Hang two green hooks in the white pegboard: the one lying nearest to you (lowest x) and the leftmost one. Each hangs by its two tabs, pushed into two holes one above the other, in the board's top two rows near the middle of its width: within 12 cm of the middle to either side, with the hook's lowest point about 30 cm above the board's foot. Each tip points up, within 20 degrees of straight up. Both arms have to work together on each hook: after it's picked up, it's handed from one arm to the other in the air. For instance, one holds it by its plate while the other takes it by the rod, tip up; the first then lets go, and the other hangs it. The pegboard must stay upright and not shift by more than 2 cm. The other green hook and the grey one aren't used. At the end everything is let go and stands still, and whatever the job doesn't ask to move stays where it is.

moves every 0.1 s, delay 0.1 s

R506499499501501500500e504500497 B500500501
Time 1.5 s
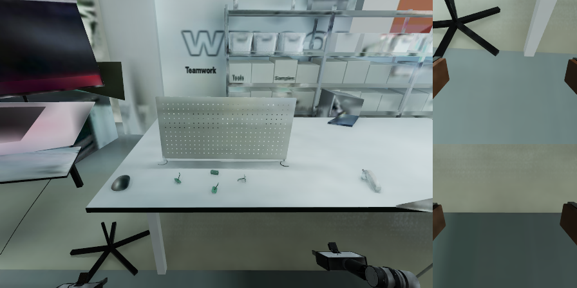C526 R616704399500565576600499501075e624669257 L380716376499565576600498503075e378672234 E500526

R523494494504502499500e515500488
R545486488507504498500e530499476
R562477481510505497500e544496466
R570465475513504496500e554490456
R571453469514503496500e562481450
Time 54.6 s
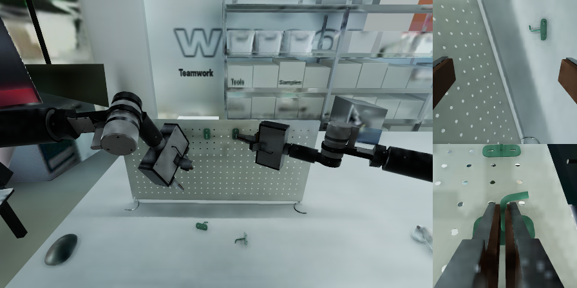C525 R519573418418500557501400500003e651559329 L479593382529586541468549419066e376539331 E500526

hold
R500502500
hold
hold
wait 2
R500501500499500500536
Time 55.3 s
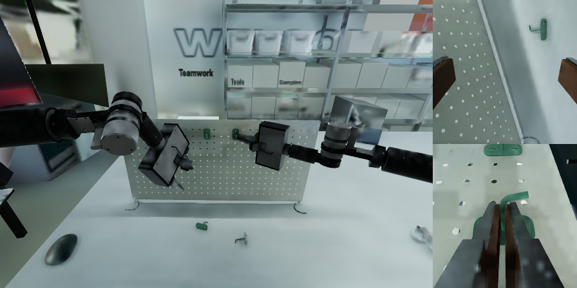C525 R519573418418499557501400500003e651559329 L479593382529586541468549419066e376539331 E500526

R500501500499500500536
R500500500499500500515
hold
hold
hold
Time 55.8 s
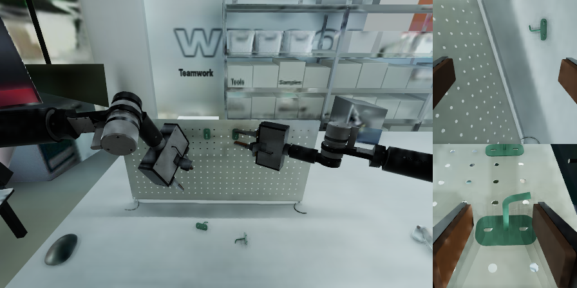C525 R519573418418500557501400501038e653558328 L479593382529586541468549419066e376539331 E500526

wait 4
R511500495e511500494
R533500483e533500483
R537500481e536500480
R518500492e517500490
R504500499
hold
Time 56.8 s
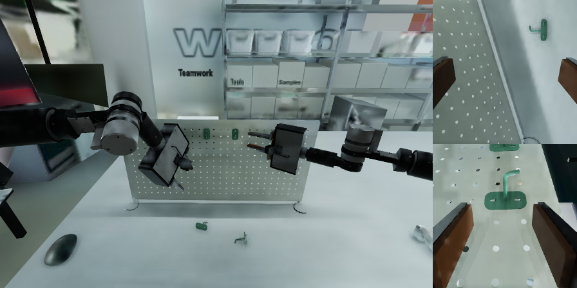C525 R530573413418500557501400502038e661558323 L479593382529586541468549419066e376539331 E500526

hold
hold
hold
hold
hold
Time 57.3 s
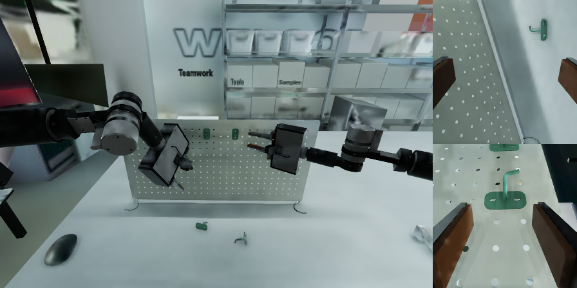C525 R530573413418500557501400502038e661558323 L479593382529586541468549419066e376539331 E500526

hold
hold
hold
hold
hold
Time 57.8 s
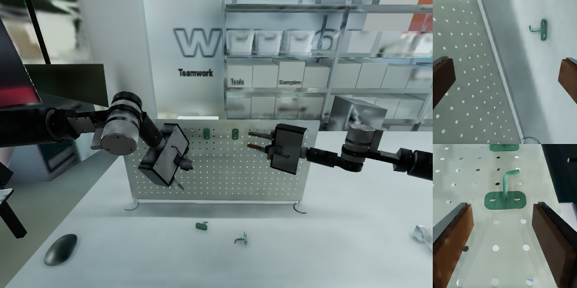C525 R530573412418500557501400502038e661558323 L479593382529586541468549419066e376539331 E500526

hold
hold
hold
hold
hold
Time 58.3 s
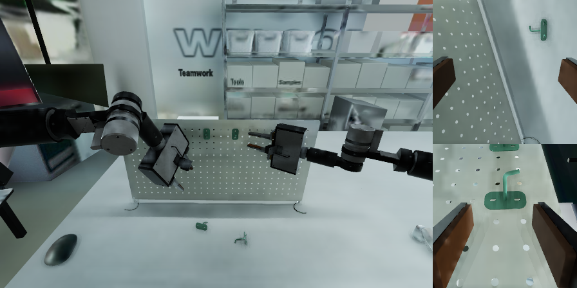C525 R530573412418500557501400502038e661558323 L479593382529586541468549419066e376539331 E500526

done
